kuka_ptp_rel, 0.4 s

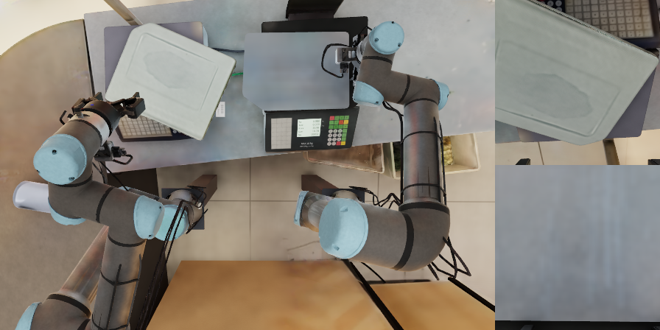R joints 77 -83 113 -121 -92 75, 511 -294 138, 0 -4 -100, 100 4 0, 87. L joints 72 -126 111 -102 -81 -15, 376 366 436, 47 1 -88, 0 100 1, 88. Camera 274 35 1255, -8 2 -100, 0 -100 -2

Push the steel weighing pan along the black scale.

R: PTP_REL {A1 1.94, A2 -0.21, A3 -0.21, A4 0.47, A5 0.00, A6 1.95}
R: GRIP(87.1)
